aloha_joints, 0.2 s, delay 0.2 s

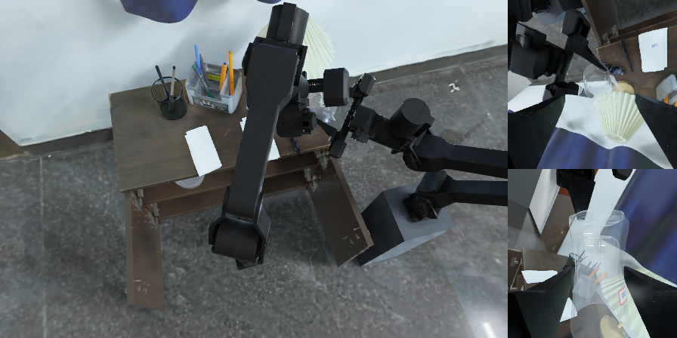R joints 39 54 16 42 -13 -29, 232 8 235, 62 78 7, 66 -56 50, 56. L joints -29 75 97 -83 18 167, 211 54 305, 25 -49 -84, 39 84 -37, 86. Camera -165 266 900, 39 -11 -91, -26 -97 1
[-0.504, 1.311, 1.688, -1.450, 0.313, 2.909, 1.00, 0.680, 0.939, 0.277, 0.735, -0.219, -0.504, 0.65]

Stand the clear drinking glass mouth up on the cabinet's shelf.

[-0.504, 1.312, 1.687, -1.450, 0.313, 2.909, 1.00, 0.494, 0.910, 0.366, 0.577, -0.160, -0.706, 0.19]
